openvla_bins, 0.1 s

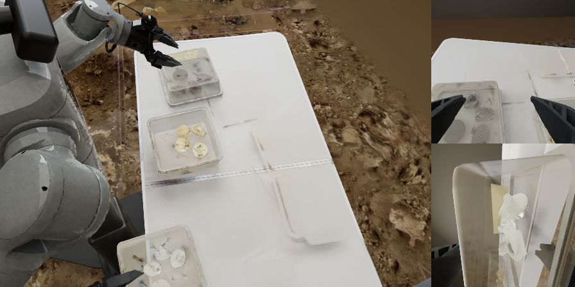R -196 338 899, 90 -31 30, -8 56 83, 79. L -120 -269 1076, 80 22 55, 17 81 -57, 79. Camera 976, 0 -53 -85

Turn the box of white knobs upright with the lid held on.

128 128 128 128 128 128 243 128 128 128 128 128 128 255
